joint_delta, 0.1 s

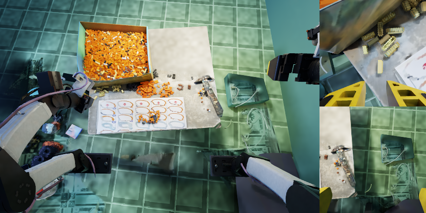R joints -12 77 98 -82 -6 -10, 278 -352 318, 49 0 -87, -1 -100 0, 94. L joints 12 78 36 -28 15 38, 270 322 46, 38 -19 -91, -49 -87 -2, 23. Camera 60 -4 725, 25 2 -97, 2 -100 -1

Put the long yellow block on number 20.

L499501494504517505499
